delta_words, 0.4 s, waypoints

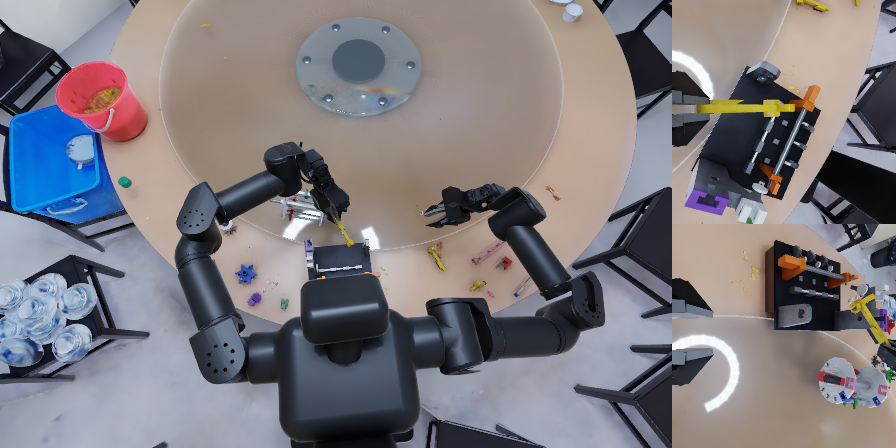R 282 1035 376, -64 76 -5, -9 -1 100, 27. L -22 1015 377, 23 89 -39, -84 -2 -55, 8. Camera 1258, -2 94 33, 100 2 0

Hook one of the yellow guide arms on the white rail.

R right 0 tipaway 0 open 1 L left 35 down 95 near 42 tipnear 2 cw 26 tipright 2 close 8
